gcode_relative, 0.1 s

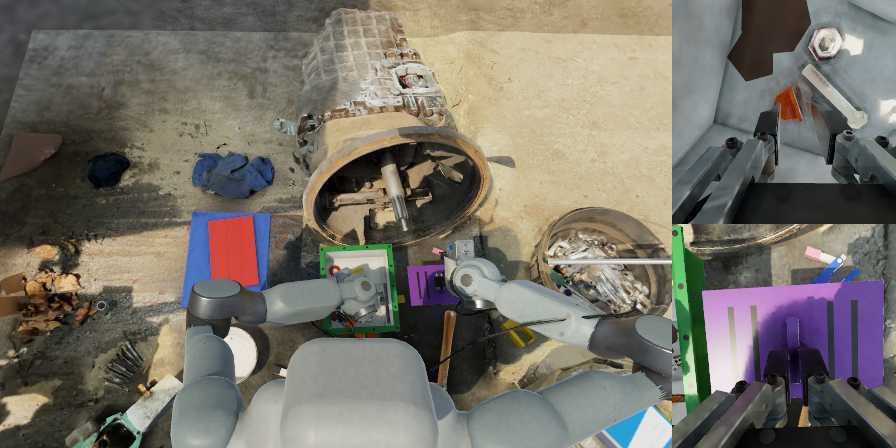R 399 -248 220, 26 5 -97, 7 -100 -4, 8. L 332 -10 41, 0 3 -100, 43 -90 -3, 26. Camera 7 17 1583, 38 1 -93, 2 -100 -1

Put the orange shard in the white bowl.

T1 G91 G1 X0.0 Y0.0 Z0.0 A0.0 B0.0 C0.0 S0.0
T2 G91 G1 X0.2 Y-0.8 Z0.2 A-0.1 B0.0 C0.0 S0.0
